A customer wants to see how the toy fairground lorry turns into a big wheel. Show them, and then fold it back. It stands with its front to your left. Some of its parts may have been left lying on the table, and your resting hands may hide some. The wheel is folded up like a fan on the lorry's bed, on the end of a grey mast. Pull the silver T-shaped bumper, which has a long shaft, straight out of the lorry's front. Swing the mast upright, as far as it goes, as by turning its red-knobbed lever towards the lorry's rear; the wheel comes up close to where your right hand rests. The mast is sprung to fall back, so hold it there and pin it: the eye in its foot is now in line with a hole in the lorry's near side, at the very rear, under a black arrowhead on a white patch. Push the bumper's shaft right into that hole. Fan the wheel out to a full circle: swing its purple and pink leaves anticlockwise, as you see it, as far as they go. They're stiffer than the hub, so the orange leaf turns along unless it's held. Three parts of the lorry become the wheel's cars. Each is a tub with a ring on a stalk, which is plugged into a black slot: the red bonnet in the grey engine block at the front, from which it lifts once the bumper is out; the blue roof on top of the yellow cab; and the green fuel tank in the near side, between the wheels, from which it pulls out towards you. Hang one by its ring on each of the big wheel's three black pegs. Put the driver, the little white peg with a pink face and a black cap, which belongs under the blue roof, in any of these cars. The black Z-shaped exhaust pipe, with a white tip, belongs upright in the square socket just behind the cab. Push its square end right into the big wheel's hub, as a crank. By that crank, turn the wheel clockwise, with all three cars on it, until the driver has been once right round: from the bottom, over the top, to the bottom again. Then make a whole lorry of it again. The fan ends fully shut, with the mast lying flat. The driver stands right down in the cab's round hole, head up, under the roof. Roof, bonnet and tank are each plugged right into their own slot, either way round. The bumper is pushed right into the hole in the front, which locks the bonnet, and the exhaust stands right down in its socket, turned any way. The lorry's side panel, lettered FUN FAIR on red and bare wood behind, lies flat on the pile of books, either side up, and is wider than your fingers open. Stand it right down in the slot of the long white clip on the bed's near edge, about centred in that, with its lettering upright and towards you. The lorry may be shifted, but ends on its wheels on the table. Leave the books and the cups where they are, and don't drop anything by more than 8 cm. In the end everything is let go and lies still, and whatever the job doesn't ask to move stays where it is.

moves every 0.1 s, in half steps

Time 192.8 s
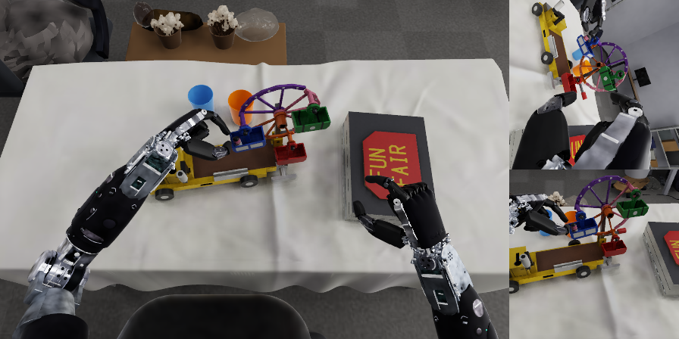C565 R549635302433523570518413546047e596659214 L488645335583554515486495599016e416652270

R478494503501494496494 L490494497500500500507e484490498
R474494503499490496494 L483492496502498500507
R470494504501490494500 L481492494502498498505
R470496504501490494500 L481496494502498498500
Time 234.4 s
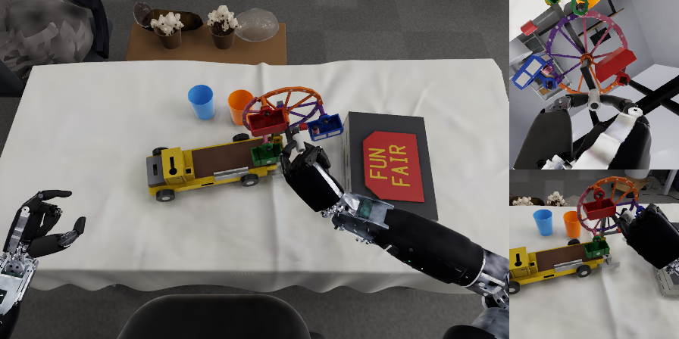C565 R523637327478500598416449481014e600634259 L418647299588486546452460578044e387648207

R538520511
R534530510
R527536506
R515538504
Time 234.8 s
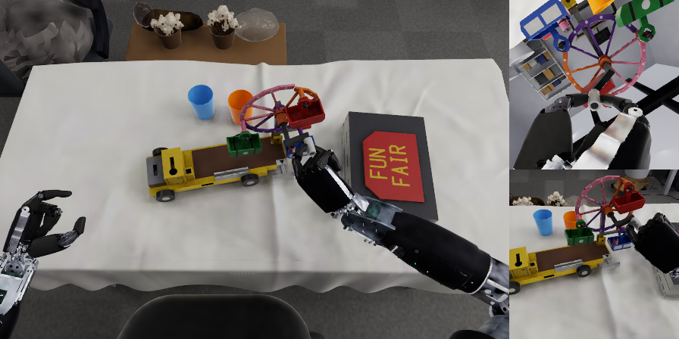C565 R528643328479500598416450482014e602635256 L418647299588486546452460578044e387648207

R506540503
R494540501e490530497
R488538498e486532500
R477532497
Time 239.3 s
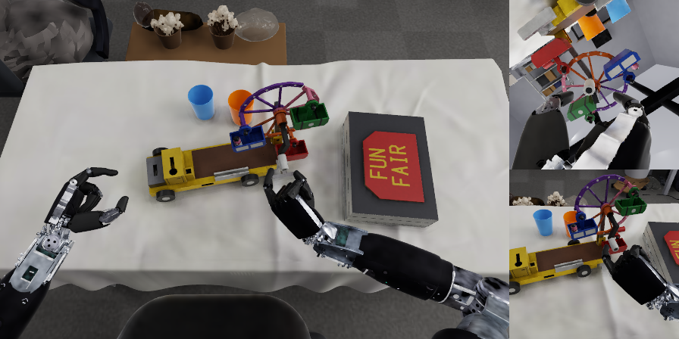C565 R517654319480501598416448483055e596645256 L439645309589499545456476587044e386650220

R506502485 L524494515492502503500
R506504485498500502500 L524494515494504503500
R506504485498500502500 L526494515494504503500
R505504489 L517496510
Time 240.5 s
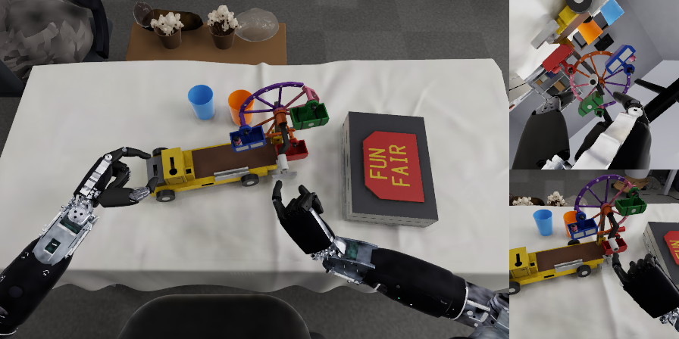C565 R520654312478506597424436487055e600645250 L452643318591513539463486592039e389652236

R507498495497500506500 L517496510496502503500
R509496495495500509500 L522498513495502505500
R511498492495500509500 L524496517495504507500
R511498492495498509500 L526496515495504507500
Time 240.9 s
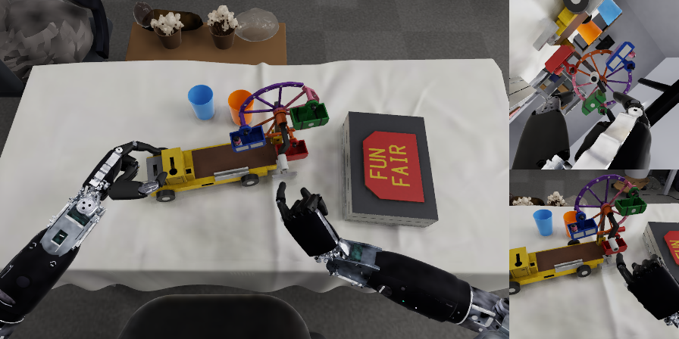C565 R521654311477507597429431488055e601645248 L457643321591518537465488593039e391652241

R511498492495498509500 L524498515495502505500
R511498494495500507500e505508479 L524498515495502505500
R511498494495500507500e503510477 L526496515493504507500
R507500495495500507500 L517496510497504504500
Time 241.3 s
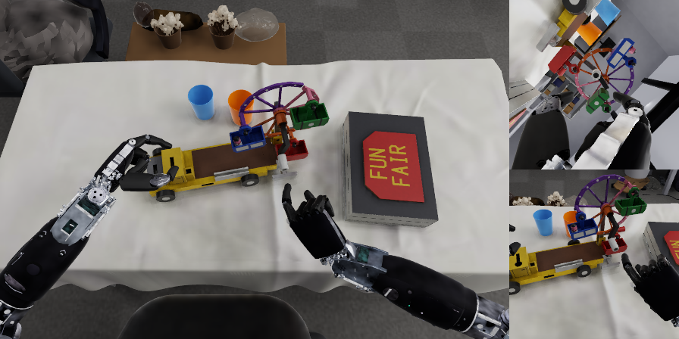C565 R523653309476510597433427490055e602645245 L462643323591524534467491594039e393652246

R507500495495500507500 L517498510497502504494
R509498495495500509500 L522502513495502507494
R512498496495500509500 L526498515495504507500
R512498496495500509500 L526498515495504507500
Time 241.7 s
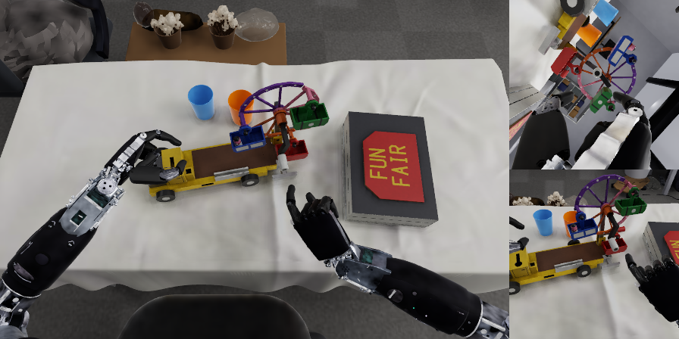C565 R525653308474512596437422493055e603645243 L466643326590529531469493595032e396651251

R512496496495500509500 L526498515497504506500
R511496494495500509500 L526500515495504507500
R511498494495500509500e503506479 L526500515495502507500
R510500497e502508482 L517498510
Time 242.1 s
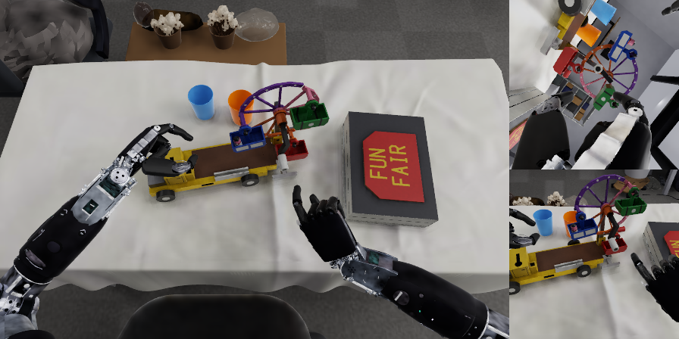C565 R527652308474513595442419495055e604645240 L471643329590534528472495596032e399650257

R508498497497500504500 L517500508499502504500
R510496497495498509500 L522504511495504507500
R512496496495498509500 L528502512495504507500
R514498498495500507500 L526502513497504506500
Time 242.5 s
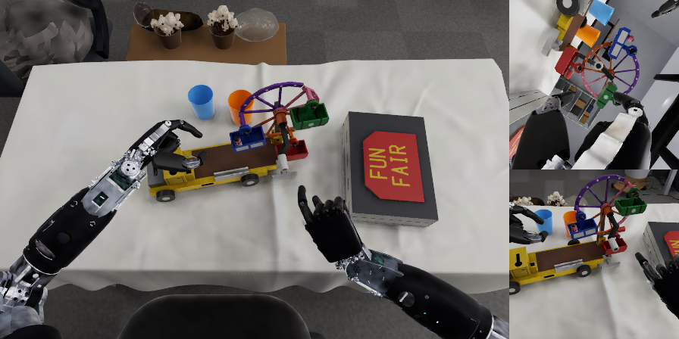C565 R528652307472515595447415498055e605645237 L476644331589539525474497596032e402649261

R512498498495500509500 L526504511497504506500e510478527
R512498496495500509500 L526504513497502506500e510474527
R512498496495498507500 L524500513499502508500
R510498497497498504500 L517500508499502504500
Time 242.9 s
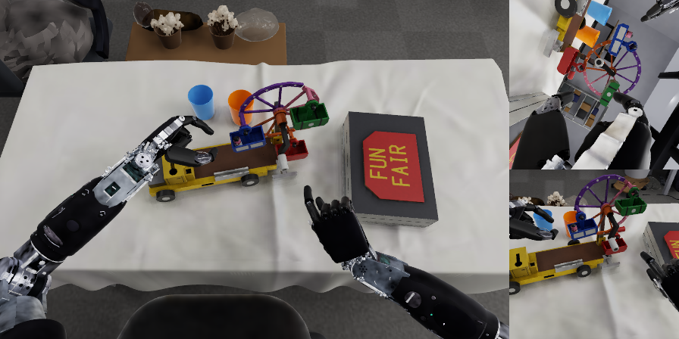C565 R530651306470517594452412500055e606645235 L481645333587544523476498597032e405645266

R512496498495500507500 L519504508499504504500
R516496498491500511500 L523508509497504506500
R518496498492500513500 L527506508497504506500
R520496497494498513500 L527506508499504506500e515480522
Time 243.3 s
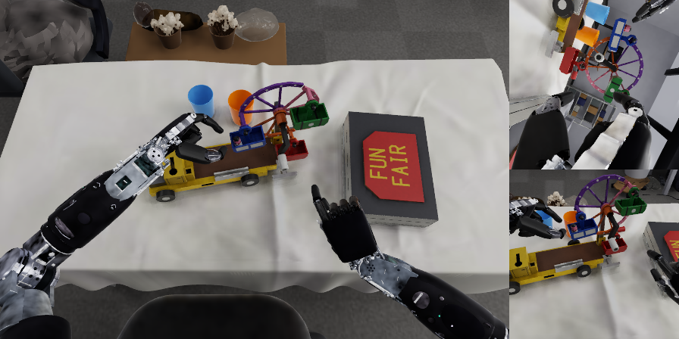C565 R533650306468519593460408505055e607644232 L486646335586548519479499598032e408644270

R518496498493498511500 L523506509499504506500e513476520
R522494497490500513500 L511500505
R526492497488498518500 L504498501
R530492498489498520500
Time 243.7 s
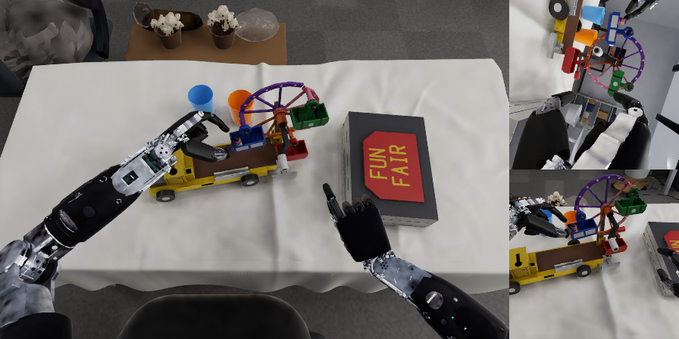C565 R538649306464522591472405512055e608643227 L488647336585550518480498598032e409641272

R520496499493500511500
R518496500493500511500
R524492499490498517500 Le494482503
R530490498488498518500 Le492480503
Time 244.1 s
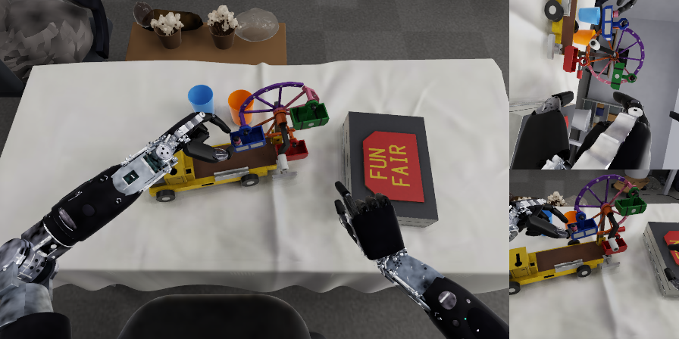C565 R542647305460524589483403518055e608642223 L488647336585549518480499598032e409640272

R520494499491500511500 L496498503
R518496500491500511500
R522492499490498517500
R528490500490498517500
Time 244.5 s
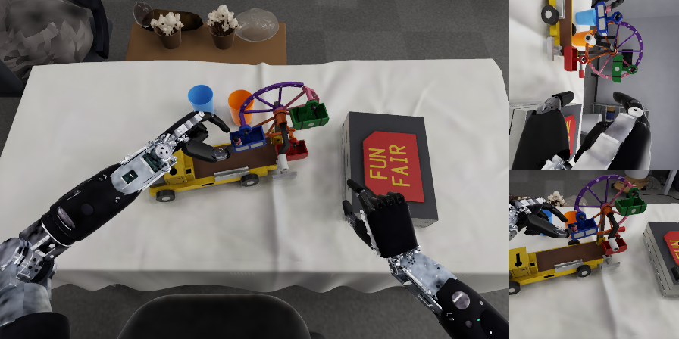C565 R546646305456525586494403525055e609641220 L488647336585550518480499598032e408639272

R520496499493500511500
R522496499491500511500 Le494480503
R526494500488498518500 Le495478505
R531492502488500518500
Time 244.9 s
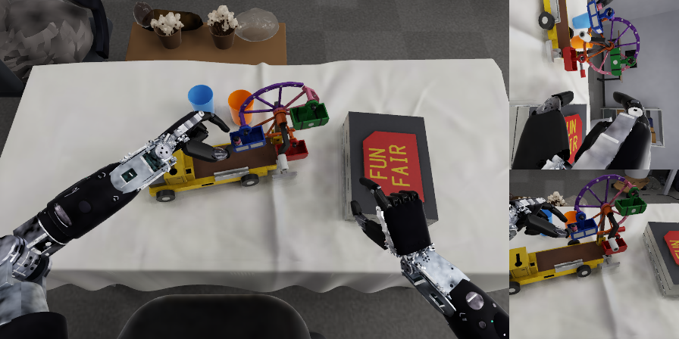C565 R551644305452526584505405532055e609640217 L488647336585550518480498598032e408637273

R520496501493500511500
R520496499493500511500
R524494499490500515500
R524494499490500515500
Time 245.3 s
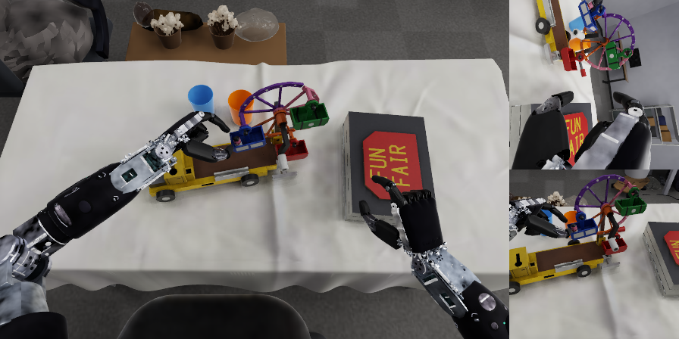C565 R555643305449526582515408538055e609639214 L488647336585550518480499598032e408637273

R522496499492500513500 Le496482503
R514498500495500507500 Le494480503
R512498500495500507500
R514496500493498509500
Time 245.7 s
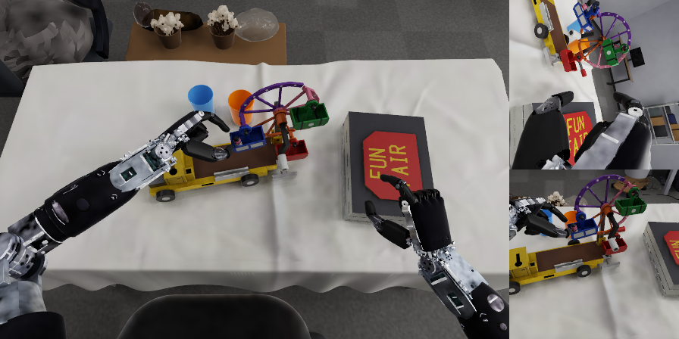C565 R558642305446525580521412542055e609639213 L488647336585550518480498598032e407635273

R516496500493500509500
R516498498495500509500
R514498498495500509500
R514498500495500507500e504488497
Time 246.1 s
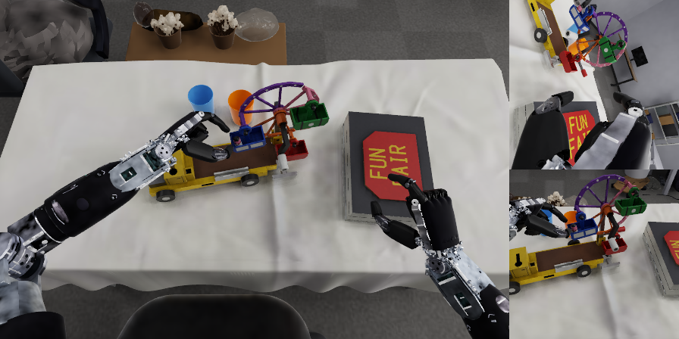C565 R561641305444525579527415546055e609638211 L488647336585550518480499598032e407634273

R510498499497500504500e504488497 Le496484503
R510498499497500504500 Le496484503
R510498497497500506500
R510498497497500506500
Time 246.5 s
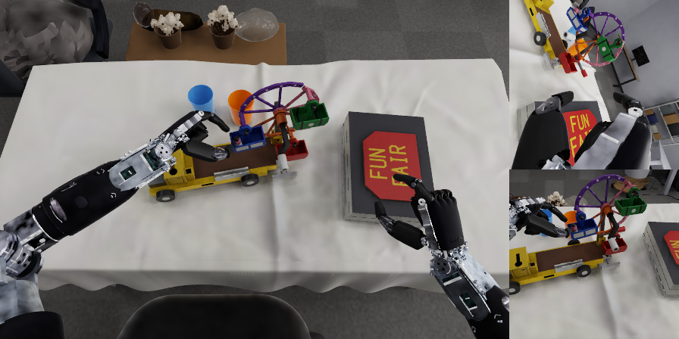C565 R562640304443524578531417547055e610637211 L488647336585550518480498598032e407633274

R510498497495498507500
R510498499495498507500
R510498499497500506500
R510498497497500506500
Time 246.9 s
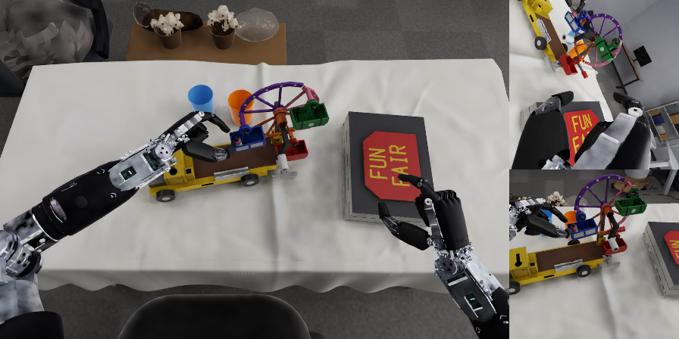C565 R564640304441523577534421550055e609636209 L488647336585550518480499598032e407632274

R510498497497500506500
R510498497497500506500 Le498486502
R508500499 Le498484502
R506502499
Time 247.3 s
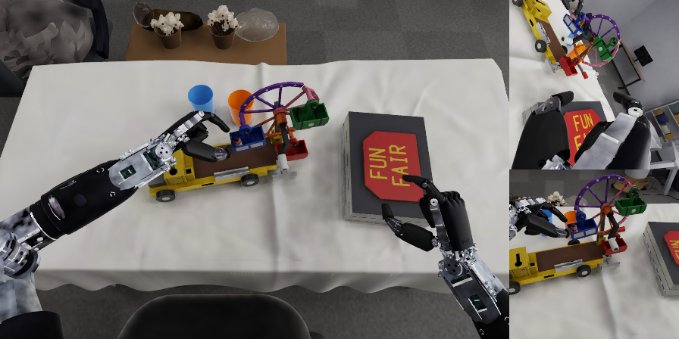C565 R565639303440522577537423552055e609636208 L488647336585550518480498598032e406631274

hold
hold
hold
hold
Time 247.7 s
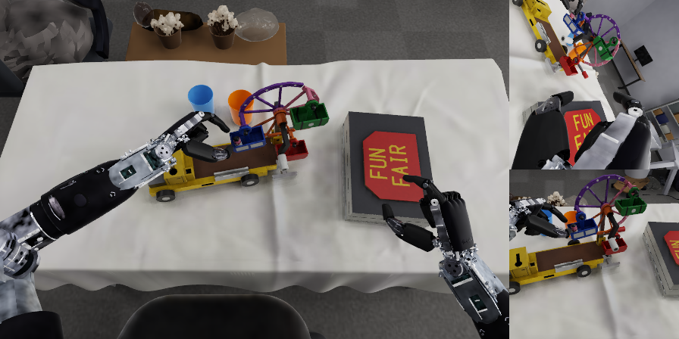C565 R566639303440522577537423552055e609636208 L488647336585550518480499598032e406631274

hold
hold
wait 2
L508506503
L515512504
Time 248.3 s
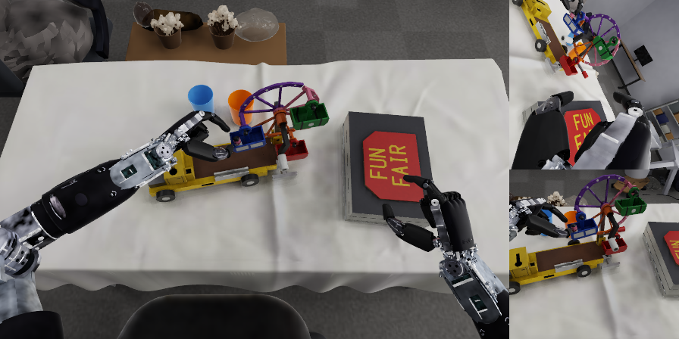C565 R566639303440522577537423552055e609636208 L489647336585550518480499598032e407631274

L516510502
L514508502
L516508502
L516510502
